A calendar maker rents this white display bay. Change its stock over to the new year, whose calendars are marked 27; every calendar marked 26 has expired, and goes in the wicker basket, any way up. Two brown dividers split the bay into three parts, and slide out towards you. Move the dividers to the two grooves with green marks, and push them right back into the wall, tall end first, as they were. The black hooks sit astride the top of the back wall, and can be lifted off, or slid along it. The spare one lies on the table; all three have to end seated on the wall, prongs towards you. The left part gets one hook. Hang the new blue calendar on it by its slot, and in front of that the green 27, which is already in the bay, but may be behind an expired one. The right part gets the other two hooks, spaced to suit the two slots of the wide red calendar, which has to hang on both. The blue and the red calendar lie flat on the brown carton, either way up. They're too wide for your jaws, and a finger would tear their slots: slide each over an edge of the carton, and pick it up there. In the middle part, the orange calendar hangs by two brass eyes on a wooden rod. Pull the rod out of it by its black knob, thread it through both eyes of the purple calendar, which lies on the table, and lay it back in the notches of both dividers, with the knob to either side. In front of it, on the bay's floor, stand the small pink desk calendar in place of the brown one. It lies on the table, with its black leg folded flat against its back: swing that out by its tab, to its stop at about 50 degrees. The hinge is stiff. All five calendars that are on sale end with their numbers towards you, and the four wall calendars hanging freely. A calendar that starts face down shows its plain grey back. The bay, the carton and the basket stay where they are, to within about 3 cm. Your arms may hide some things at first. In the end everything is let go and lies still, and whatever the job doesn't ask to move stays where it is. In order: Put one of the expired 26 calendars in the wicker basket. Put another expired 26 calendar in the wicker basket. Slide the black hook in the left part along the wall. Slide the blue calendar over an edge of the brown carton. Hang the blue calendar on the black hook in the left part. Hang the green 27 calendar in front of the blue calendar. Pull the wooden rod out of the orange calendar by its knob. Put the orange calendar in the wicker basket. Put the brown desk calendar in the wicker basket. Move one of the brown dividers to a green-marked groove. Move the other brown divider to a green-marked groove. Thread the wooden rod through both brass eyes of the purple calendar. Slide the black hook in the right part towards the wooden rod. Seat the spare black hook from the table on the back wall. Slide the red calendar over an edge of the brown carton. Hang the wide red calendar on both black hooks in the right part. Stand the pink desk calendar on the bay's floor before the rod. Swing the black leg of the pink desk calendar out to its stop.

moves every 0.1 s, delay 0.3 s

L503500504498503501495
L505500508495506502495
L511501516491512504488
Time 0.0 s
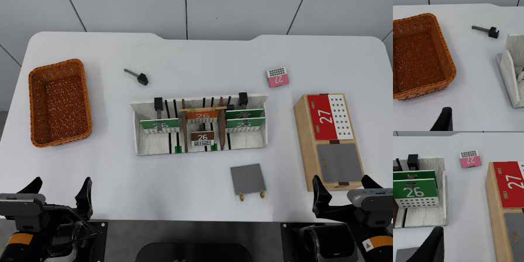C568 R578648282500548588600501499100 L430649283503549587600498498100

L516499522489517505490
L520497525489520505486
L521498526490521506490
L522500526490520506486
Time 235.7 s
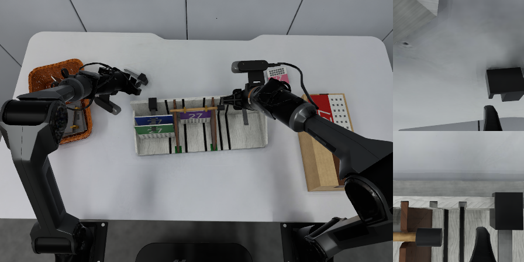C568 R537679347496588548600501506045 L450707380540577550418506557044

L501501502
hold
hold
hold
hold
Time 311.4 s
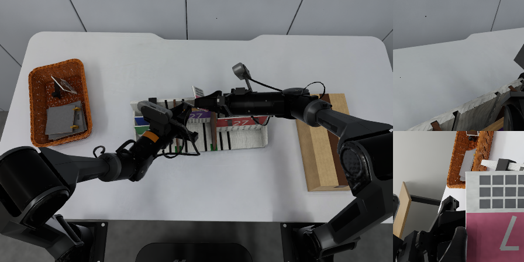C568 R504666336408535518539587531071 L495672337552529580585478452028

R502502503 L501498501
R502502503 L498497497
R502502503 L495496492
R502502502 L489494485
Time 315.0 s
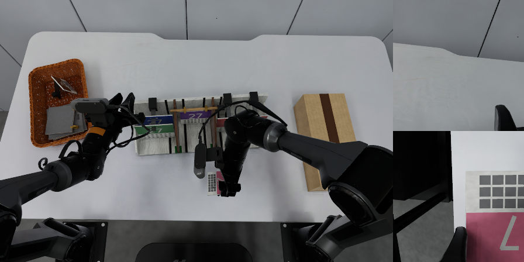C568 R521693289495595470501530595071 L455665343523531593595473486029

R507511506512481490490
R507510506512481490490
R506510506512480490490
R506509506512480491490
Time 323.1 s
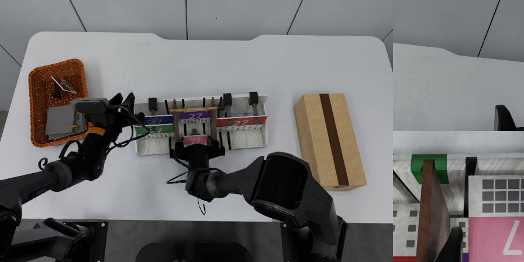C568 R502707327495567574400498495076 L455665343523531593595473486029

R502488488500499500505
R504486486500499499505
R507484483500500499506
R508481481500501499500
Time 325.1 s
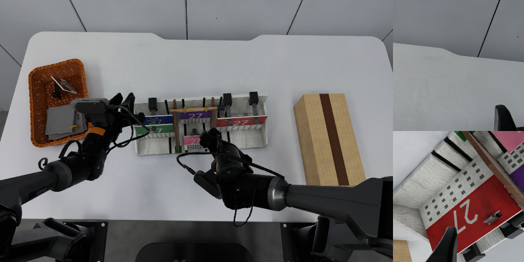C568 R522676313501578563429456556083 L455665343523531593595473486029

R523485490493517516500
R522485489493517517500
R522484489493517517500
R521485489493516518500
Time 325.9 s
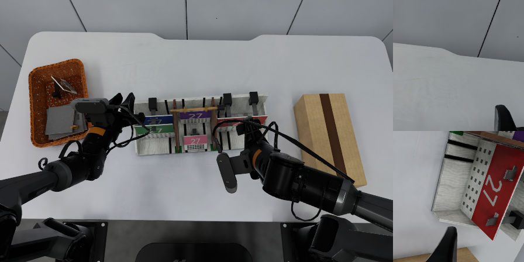C568 R535663308491584553476446581083 L455665343523531593595473486029

R517483487496514520500
R517482487496513520500
R517482486497513520500
R516481486498512520500
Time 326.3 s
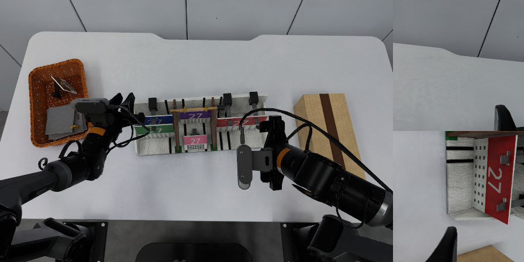C568 R541657304482584552502448585083 L455665343523531593595473486029

R515481485499512520500
R515480485500512520500
R514480484501512520500
R514480483502512521500
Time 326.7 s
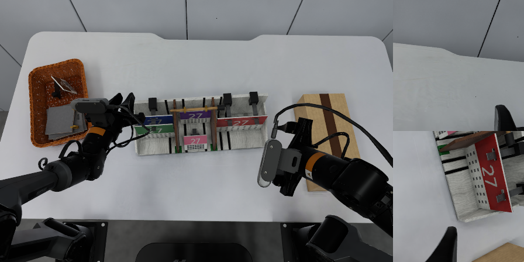C568 R547649300471579554527452584083 L455665343523531593595473486029

R511483485502510518500
R508488487502507514500
R503494492501503508500
R501499496500501503500
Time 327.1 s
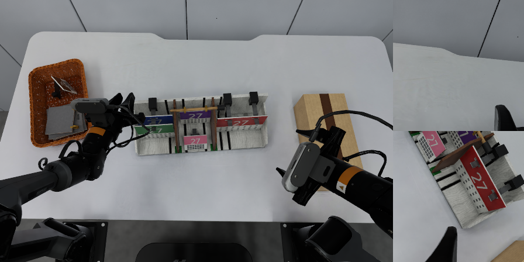C568 R552641295462569562550459576083 L455665343523531593595473486029

hold
hold
hold
hold
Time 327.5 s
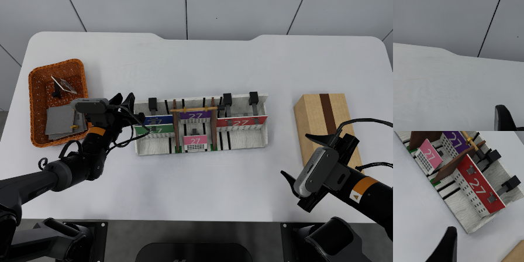C568 R553640293460566563555462574083 L455665343523531593595473486029

hold
hold
hold
hold
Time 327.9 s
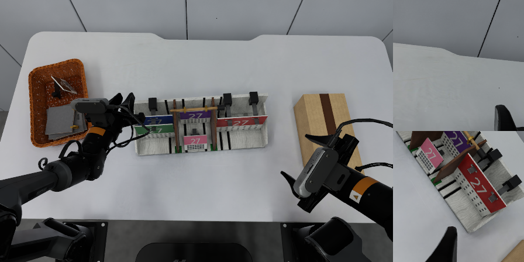C568 R553640293460566563554462575083 L455665343523531593595473486029

hold
hold
hold
hold
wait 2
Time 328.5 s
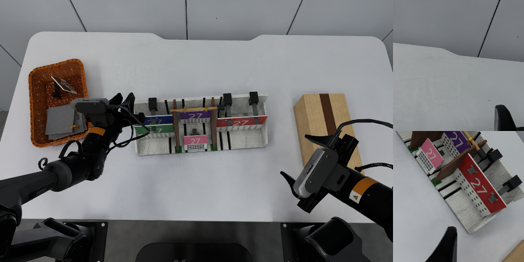C568 R553640293460566563554462575083 L455665343523531593595473486029

done
